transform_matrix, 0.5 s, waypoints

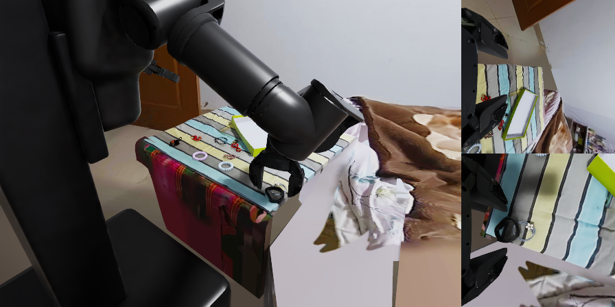R 279 -310 9, 0 0 -100, 26 -97 0, 82. L 379 223 226, 81 -14 -57, -14 -99 3, 82. Camera -368 -674 622, 65 54 -54, 64 -77 0
right matrix: 0.966 0.260 0.004 0.279 0.260 -0.966 0.000 -0.310 0.004 0.002 -1.000 0.009; gripper: 0.082
left matrix: 0.573 -0.142 0.807 0.379 -0.056 -0.989 -0.135 0.223 0.818 0.032 -0.574 0.226; gripper: 0.082

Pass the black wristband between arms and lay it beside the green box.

right matrix: 0.966 0.260 -0.003 0.277 0.260 -0.966 0.006 -0.309 -0.001 -0.007 -1.000 0.006; gripper: 0.025
